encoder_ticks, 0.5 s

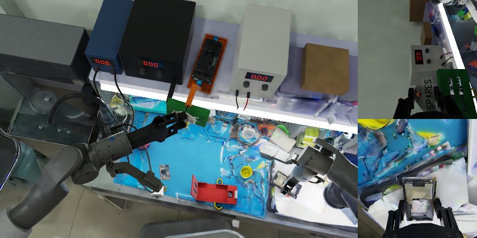R joints 73 76 -107 -109 48 62 25, 275 -352 90, -8 -1 -100, 76 -64 -5, 52. L joints -52 67 55 -124 4 -16 -15, 397 13 465, 35 -93 -10, -14 5 -99, 36. Camera 127 42 1163, 37 -3 -93, -8 -100 0
2882,2914,828,809,2595,2757,2337,52,1461,2813,2678,640,2089,1861,1878,36

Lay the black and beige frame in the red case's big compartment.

2971,2911,781,750,2391,2744,2529,39,1451,2769,2690,679,2105,1861,1866,26
